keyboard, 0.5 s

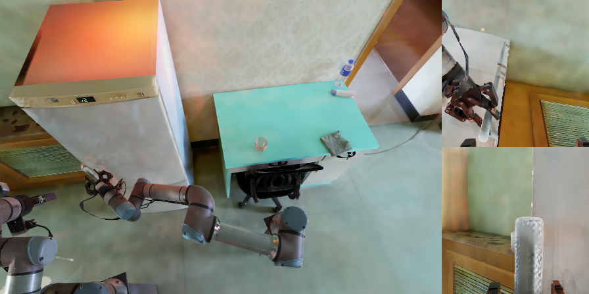R -667 1146 501, -75 8 65, 65 -1 76, 47. L -685 897 289, -14 88 45, -95 1 -32, 87. Camera 1331, 0 86 50, 100 0 0

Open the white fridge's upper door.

R> x40
